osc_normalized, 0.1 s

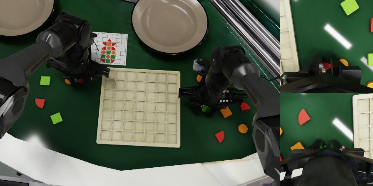R 301 -183 14, -26 0 -96, 0 100 0, 18. L 334 164 15, -17 -1 -99, 1 100 -1, 17. Camera -7 -1 865, 37 0 -93, 12 -99 5

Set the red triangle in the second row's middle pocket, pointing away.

[0.028, -0.005, 0.000, 0.000, -0.005, -0.025, 0.59, 0.017, 0.012, -0.002, -0.001, -0.002, 0.072, 0.59]
